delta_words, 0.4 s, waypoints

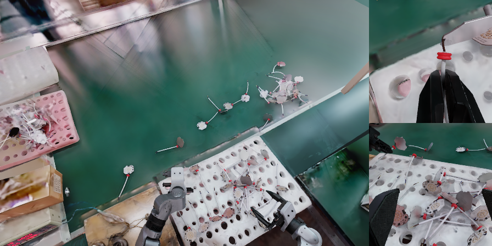R 274 775 160, -63 26 73, 75 0 66, 82. L -22 875 269, 1 76 65, 100 -3 2, 3. Camera 953, 0 84 54, 100 0 0

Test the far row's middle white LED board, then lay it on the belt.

R right 0 L left 4 down 1 near 20 tipaway 4 cw 20 tipright 2 close 3
